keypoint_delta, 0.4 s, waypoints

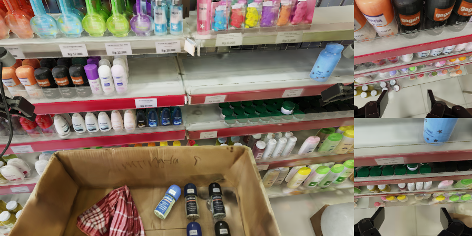R 474 396 482, -1 88 47, 100 -1 4, 89. L -414 377 401, 2 91 41, 100 1 -8, 65. Camera 792, 0 69 72, 100 0 0

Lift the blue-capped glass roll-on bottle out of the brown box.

R500500500496500500504500500 L634472412513502469530503506
